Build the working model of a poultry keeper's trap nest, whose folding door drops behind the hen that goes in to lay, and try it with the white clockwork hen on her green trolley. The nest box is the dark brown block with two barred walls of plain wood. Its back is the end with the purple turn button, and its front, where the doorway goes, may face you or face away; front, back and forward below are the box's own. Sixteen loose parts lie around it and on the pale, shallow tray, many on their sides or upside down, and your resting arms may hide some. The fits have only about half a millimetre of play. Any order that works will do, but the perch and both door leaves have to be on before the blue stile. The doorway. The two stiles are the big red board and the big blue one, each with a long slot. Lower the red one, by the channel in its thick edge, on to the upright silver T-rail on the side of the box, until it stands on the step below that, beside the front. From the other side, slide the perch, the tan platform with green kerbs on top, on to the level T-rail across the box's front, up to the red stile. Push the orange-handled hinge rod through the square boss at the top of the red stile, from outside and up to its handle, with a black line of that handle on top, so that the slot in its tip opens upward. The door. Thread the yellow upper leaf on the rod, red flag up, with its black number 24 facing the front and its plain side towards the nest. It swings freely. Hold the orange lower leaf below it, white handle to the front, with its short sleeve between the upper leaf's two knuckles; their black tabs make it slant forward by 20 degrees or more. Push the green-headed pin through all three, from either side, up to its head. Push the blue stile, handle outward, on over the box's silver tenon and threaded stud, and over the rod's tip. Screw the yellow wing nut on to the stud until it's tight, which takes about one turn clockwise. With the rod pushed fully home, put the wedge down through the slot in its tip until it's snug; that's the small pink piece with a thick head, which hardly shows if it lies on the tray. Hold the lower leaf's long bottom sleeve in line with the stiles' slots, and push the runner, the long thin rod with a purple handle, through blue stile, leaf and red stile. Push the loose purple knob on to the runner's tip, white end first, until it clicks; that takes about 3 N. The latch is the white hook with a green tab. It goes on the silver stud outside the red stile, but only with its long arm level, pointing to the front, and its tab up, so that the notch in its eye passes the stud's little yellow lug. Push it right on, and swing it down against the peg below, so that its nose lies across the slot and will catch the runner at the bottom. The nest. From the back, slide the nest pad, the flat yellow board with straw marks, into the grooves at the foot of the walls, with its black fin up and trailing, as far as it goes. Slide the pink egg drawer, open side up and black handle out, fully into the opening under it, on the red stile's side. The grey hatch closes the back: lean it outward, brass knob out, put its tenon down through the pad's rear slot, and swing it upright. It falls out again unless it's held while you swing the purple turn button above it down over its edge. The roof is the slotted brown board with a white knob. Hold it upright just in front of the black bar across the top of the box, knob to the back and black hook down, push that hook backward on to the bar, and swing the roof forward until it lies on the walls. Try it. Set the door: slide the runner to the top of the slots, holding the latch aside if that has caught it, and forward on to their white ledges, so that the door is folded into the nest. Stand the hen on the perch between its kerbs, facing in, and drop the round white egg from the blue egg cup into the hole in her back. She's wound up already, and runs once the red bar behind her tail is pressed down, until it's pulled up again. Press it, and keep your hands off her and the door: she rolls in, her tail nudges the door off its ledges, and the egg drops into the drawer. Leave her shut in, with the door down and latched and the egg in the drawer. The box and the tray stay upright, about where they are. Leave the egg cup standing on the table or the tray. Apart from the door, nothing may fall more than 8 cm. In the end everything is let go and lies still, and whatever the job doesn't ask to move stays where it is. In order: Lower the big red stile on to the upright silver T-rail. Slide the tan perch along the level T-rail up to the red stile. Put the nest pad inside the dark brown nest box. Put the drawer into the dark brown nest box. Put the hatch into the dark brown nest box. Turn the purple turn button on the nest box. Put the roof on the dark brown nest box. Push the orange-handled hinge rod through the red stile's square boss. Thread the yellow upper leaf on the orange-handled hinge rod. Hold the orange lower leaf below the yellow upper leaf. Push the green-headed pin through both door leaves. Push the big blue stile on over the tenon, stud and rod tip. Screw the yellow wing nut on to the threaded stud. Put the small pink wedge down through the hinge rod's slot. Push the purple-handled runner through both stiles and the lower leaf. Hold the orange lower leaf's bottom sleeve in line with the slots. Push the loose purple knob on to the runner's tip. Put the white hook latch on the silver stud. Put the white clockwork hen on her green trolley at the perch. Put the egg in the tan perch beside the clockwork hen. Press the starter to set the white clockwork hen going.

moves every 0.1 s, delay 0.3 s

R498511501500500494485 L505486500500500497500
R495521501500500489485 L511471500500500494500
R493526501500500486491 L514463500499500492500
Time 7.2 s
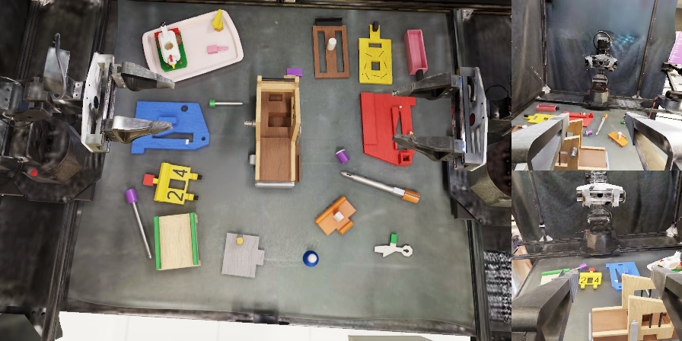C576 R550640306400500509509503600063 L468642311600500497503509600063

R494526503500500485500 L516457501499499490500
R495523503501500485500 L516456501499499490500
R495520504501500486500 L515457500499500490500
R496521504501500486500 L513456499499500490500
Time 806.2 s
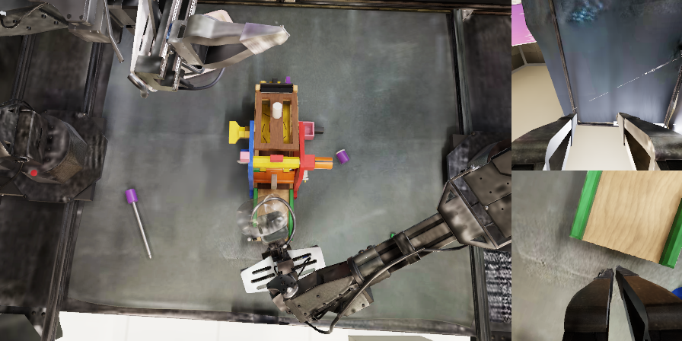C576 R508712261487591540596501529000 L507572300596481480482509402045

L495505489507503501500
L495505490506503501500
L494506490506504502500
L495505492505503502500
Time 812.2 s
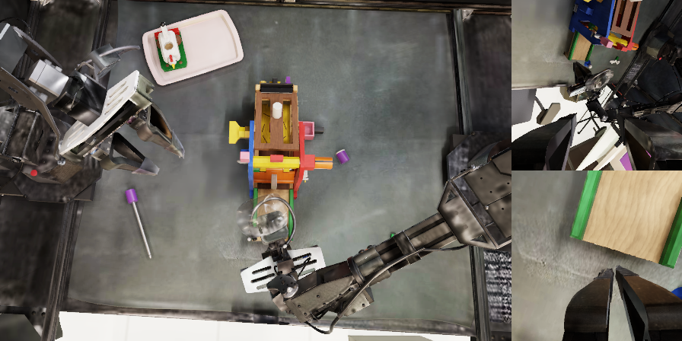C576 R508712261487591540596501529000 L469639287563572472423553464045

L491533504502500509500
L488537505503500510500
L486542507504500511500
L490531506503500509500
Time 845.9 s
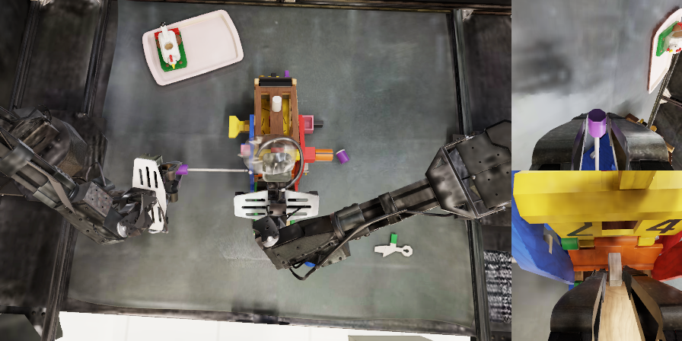C576 R509699297502572569600498499011 L458705304526570566499569428019

R500499499500500500495
R500499501498499500506
R500499502
R500499502497500500500
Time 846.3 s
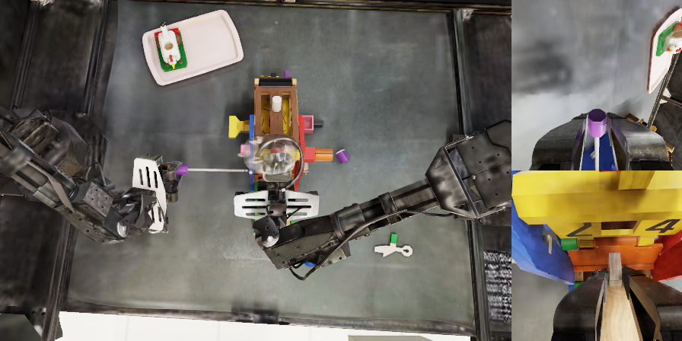C576 R509699297502572569600498499010 L458705304526570566499569428019

R501498503496500500500
R500498502496500500500
R500499502496500500500
R501499502496500500500
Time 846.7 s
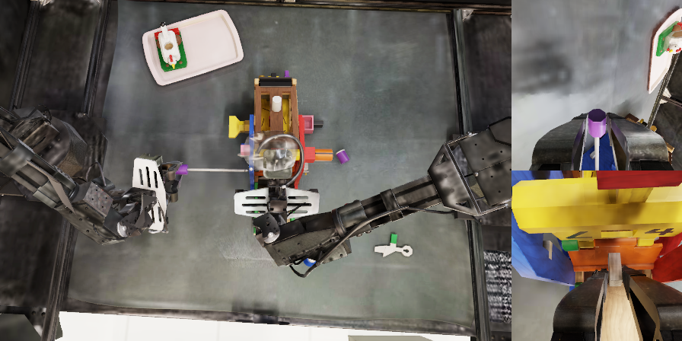C576 R508699298502574567600499499010 L458705304526570566499569428019

R501499501496499500500
R501499502496499500500
R500499502496499500500
R500499501497500500500
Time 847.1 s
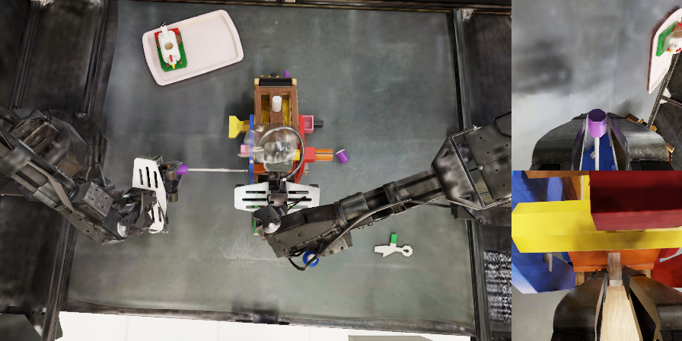C576 R509698299501577564600499498010 L458705304526570566499569428019

hold
hold
hold
hold
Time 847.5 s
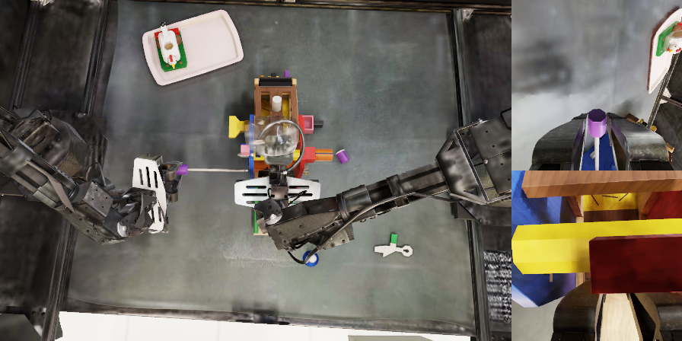C576 R509698300501579562600500498010 L458705304526570566499569428019

hold
hold
L502499500
L503500500
L504500500
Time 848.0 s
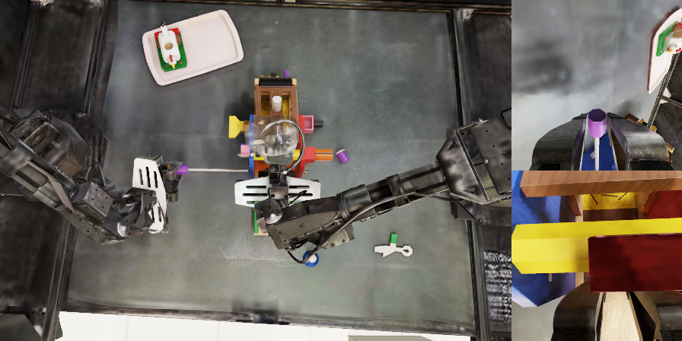C576 R509698300501579561600499499010 L458705304526570566499569427019

L505501501
L506501500
L506501500
L505501500
L505501500
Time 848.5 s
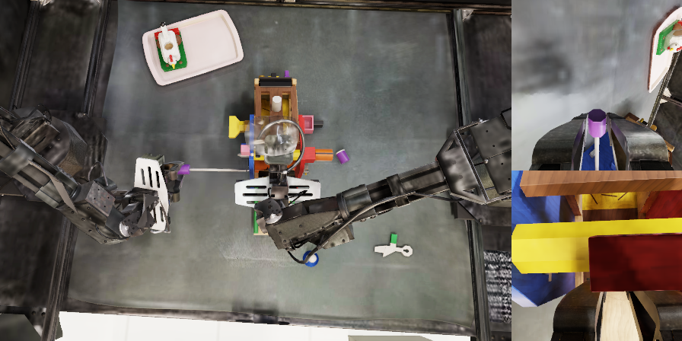C576 R509698300501579561600499499010 L460705304526570566499569427019

L506501500
L506500499
L506500500
L505501500
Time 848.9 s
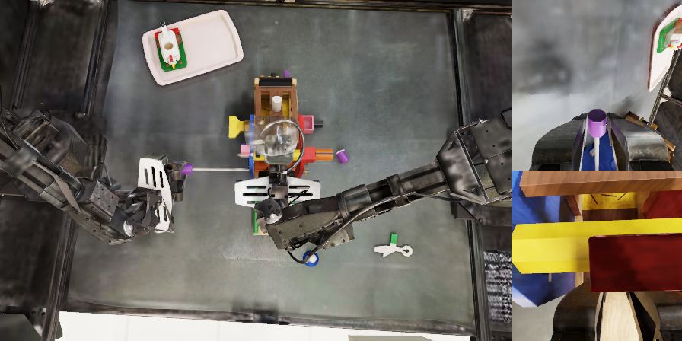C576 R509698300502579561600499499010 L461705304525570566500569427019

L507501500
L508501500
L508500500
L508500500
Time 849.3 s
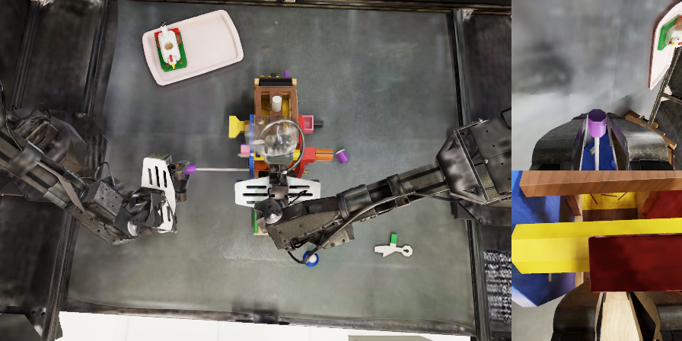C576 R509698300502579561600499499010 L463705304525570566500569427019

L508500500
L508500500
L508501500
L508501500
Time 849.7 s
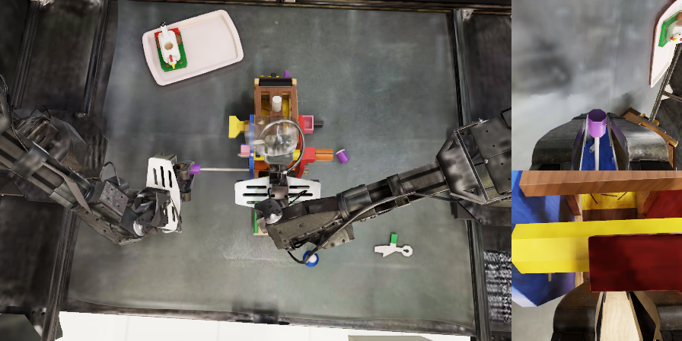C576 R509698300502579561600499499010 L465705304525570566499569427019

L506500500
L504500500
hold
hold
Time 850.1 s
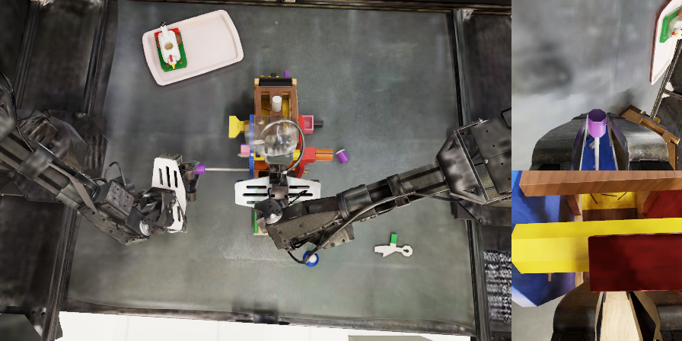C576 R509698300502579561600499499010 L468705304525570566499569427019

hold
R499500500500500500521
R500500500500500500521
R500500500500500500513
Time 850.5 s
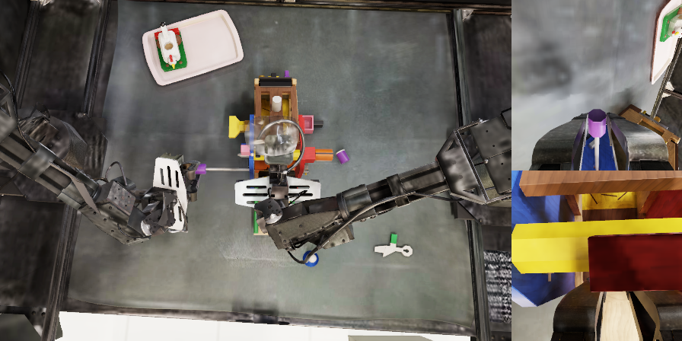C576 R509698300502579561600499499010 L468705304525570566499569427019

hold
hold
hold
R499491493
